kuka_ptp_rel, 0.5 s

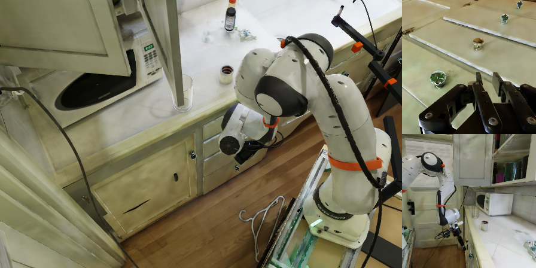R joints 3 35 -14 -136 -106 148 114, 429 -180 -168, 18 -64 -74, 36 75 -56, 20. Camera 166 532 1011, 28 -44 -85, -84 -54 0

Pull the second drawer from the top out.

PTP_REL {A1 -3.49, A2 9.68, A3 -0.17, A4 5.22, A5 -12.34, A6 -2.60, A7 11.73}
GRIP(57.7)
